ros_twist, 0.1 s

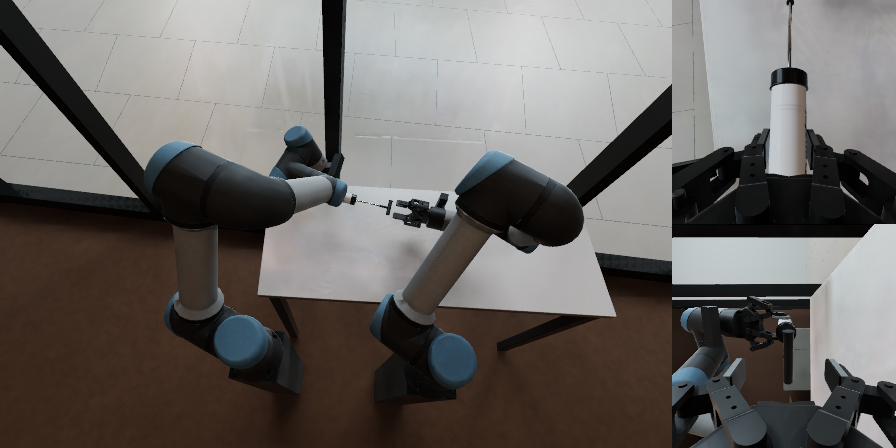R 503 -149 108, 18 98 -1, -1 -1 -100, 74. L 544 67 111, -7 -42 -91, -98 18 0, 32. Camera -130 21 1144, 47 3 -88, 9 -100 1

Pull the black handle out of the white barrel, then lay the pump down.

right_twist: {linear: {x: -0.011, y: -0.087, z: -0.001}, angular: {x: 0.00, y: 0.00, z: 0.00}}
right_gripper: {position: 0.085}
left_twist: {linear: {x: 0.058, y: 0.100, z: -0.148}, angular: {x: 0.00, y: 0.00, z: 0.00}}
left_gripper: {position: 0.000}
